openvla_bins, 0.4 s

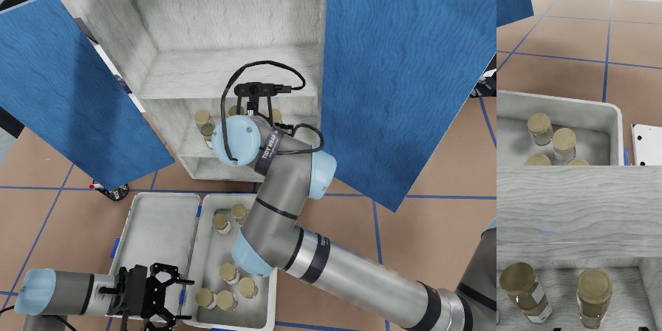R 50 -94 743, 23 -18 96, 97 4 -22, 72. L -136 311 683, 82 29 50, 2 85 -53, 71. Camera 923, -18 -52 -84

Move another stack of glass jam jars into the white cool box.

134 108 152 128 128 128 208 128 128 128 128 128 128 208
